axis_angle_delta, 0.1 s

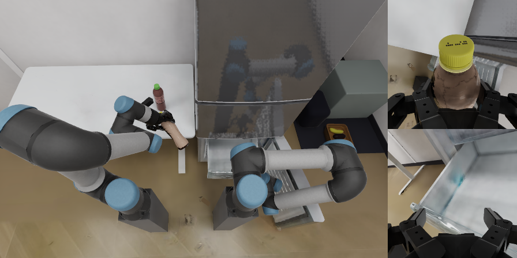R 274 -317 175, 55 66 -50, 48 -75 -45, 85. L 369 100 602, 12 -56 -82, 28 -77 57, 61. Camera -191 -20 1560, 49 -1 -87, -2 -100 0

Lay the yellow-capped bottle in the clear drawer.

right position: 0.0 0.3 1.2; rotation: 0.38 0.62 0.69 0.2
left position: -0.4 0.2 0.0; rotation: -0.35 0.77 0.53 2.4; gripper: 2.1
